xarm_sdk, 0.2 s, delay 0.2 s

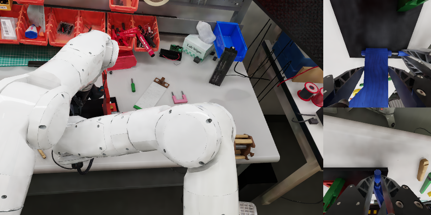R 442 131 30, 47 14 -87, -28 96 0, 13. L 510 170 70, -10 33 -94, -95 -30 0, 52. Camera -15 -8 858, 60 -15 -79, 0 -98 18
right.set_servo_cartesian([442.3, 131.3, 29.7, 180.0, 29.6, -163.5])
right.set_gripper_position(137)
left.set_servo_cartesian([509.6, 169.9, 70.2, -179.9, 20.0, -72.6])
left.set_gripper_position(535)

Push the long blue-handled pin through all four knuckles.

right.set_servo_cartesian([447.3, 132.8, 29.8, 180.2, 29.9, -163.4])
right.set_gripper_position(0)
left.set_servo_cartesian([509.6, 170.1, 70.2, -180.0, 20.0, -72.6])
left.set_gripper_position(113)
